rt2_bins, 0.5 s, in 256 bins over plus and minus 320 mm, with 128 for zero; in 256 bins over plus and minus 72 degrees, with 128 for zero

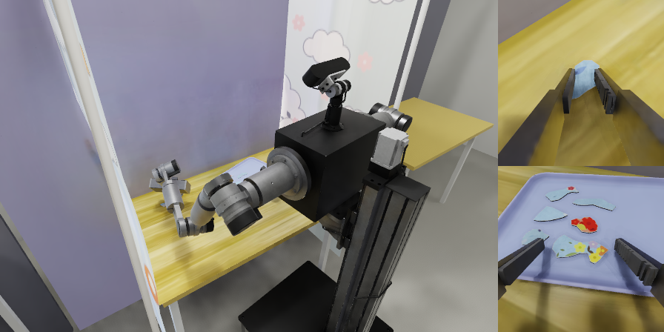R 462 -112 22, 76 21 -61, 26 -97 -1, 79. L 628 227 15, 43 -43 -80, -71 -70 0, 21. Camera -445 691 940, 63 -53 -56, -65 -76 0

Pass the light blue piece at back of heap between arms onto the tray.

0 128 128 132 128 128 128 62 128 128 133 128 128 128 206
